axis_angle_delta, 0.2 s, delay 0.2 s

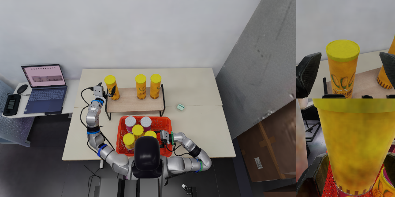R 154 -20 199, 0 98 -18, 100 1 2, 66. L 436 228 372, 95 -30 -5, -30 -95 0, 81. Camera -129 11 1174, 50 -2 -86, -3 -100 1

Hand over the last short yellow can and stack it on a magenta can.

right position: -0.6 0.8 -1.3; rotation: 0.15 0.99 -0.09 1.4; gripper: 5.4
left position: 0.7 0.6 0.0; rotation: 0.26 -0.11 0.96 1.6; gripper: 8.2
